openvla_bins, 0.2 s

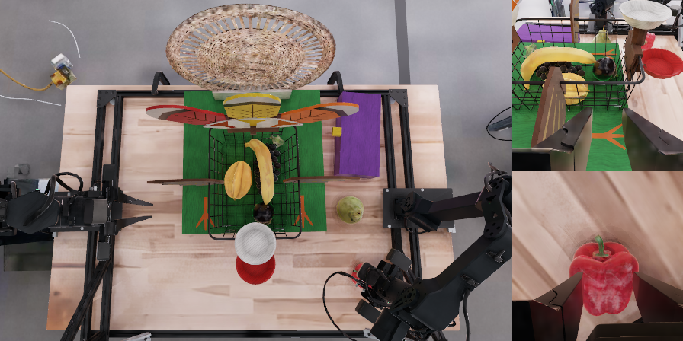R 308 290 788, -7 12 99, 57 -81 14, 32. L -228 84 606, 88 6 48, 0 99 -13, 19. Camera 920, 1 -13 -99

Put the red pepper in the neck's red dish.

135 135 131 131 128 128 101 128 128 128 128 128 128 61
